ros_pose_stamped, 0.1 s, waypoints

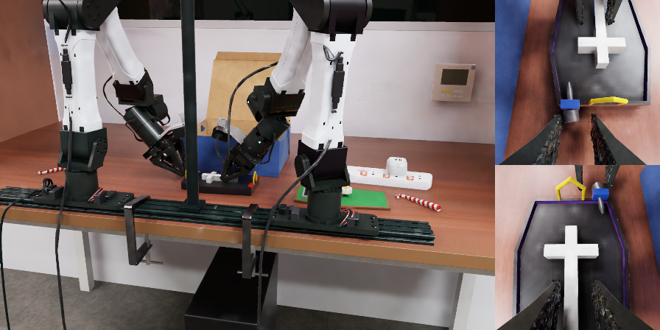R 187 -15 28, 4 65 -76, 100 -5 1, 26. L 212 106 25, -5 -68 -73, -100 7 1, 24. Camera -749 -257 367, 93 19 -31, 20 -98 1
right_pose: {position: {x: 0.1873, y: -0.0148, z: 0.0285}, orientation: {x: -0.680, y: -0.648, z: -0.252, w: 0.235}}
right_gripper: {position: 0.0255}
left_pose: {position: {x: 0.2121, y: 0.1059, z: 0.0249}, orientation: {x: 0.637, y: -0.678, z: 0.247, w: 0.271}}
left_gripper: {position: 0.0239}

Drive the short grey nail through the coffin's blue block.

right_pose: {position: {x: 0.1818, y: -0.0152, z: 0.0305}, orientation: {x: -0.672, y: -0.654, z: -0.251, w: 0.239}}
left_pose: {position: {x: 0.2185, y: 0.1116, z: 0.0270}, orientation: {x: 0.639, y: -0.678, z: 0.250, w: 0.262}}
left_gripper: {position: 0.0238}
